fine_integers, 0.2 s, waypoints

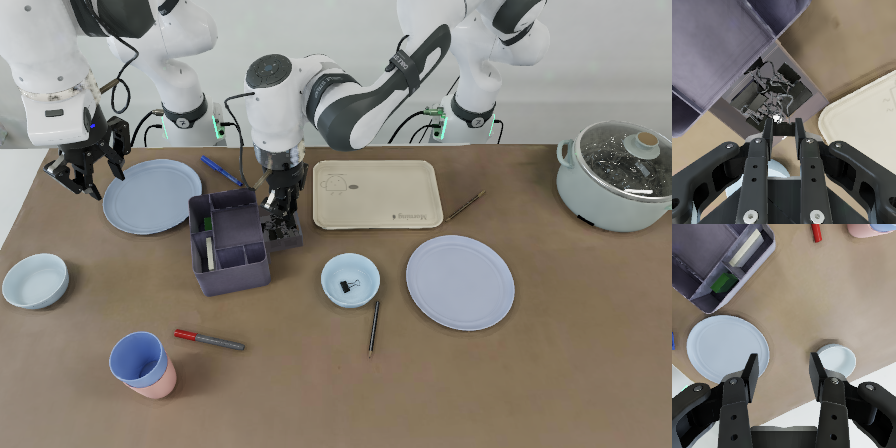R 529 -385 292, 1 -6 -100, 84 -53 4, 48. L 454 -98 116, -1 2 -100, -86 51 2, 24. Camera 1041 -33 886, -58 3 -81, 3 100 2
52921,-38495,29164,27056,14879,-338,4845,45423,-9771,11617,-15433,27279,370,2427

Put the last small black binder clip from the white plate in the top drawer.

52902,-38509,29162,27060,14858,-341,4897,46221,-10615,10339,-14956,27628,121,4
